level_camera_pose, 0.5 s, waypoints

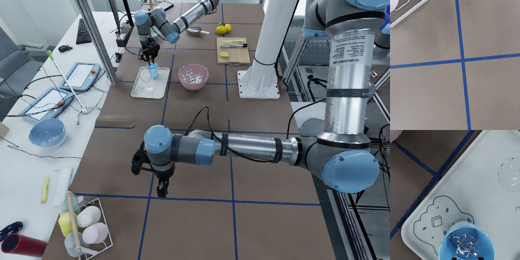R -304 901 1199, 1 100 0, -82 0 -58, 28. L -116 785 312, -3 100 -1, 12 1 99, 88. Camera 1017, -1 82 58, 100 1 0
R424725550501600500418500442028 L471696328497600499512501599088

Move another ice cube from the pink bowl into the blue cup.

R424706550501600500418500443034
